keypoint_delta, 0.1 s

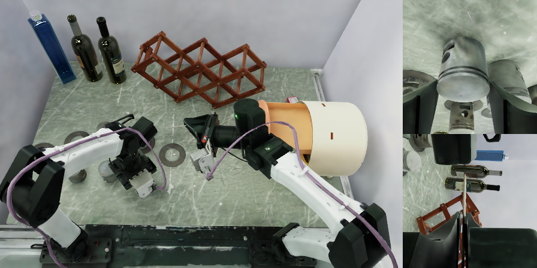R -9 656 429, -94 27 22, -23 -95 20, 2. L -198 886 404, -1 100 0, -77 -1 -63, 58. Camera 944, 4 85 52, 100 -4 0

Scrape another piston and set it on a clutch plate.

R500500500499496501501504499 L500487500532500527468499475
